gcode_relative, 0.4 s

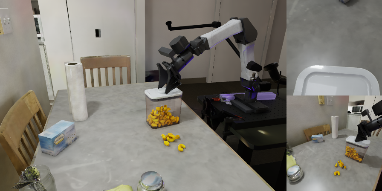R 514 49 172, 78 16 -61, 20 -98 0, 60. Camera 823 933 519, -22 -90 -37, -97 24 -1

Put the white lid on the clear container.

G91 G1 X0.0 Y-0.1 Z44.4 A0.2 B-0.3 C-0.1 S60.1
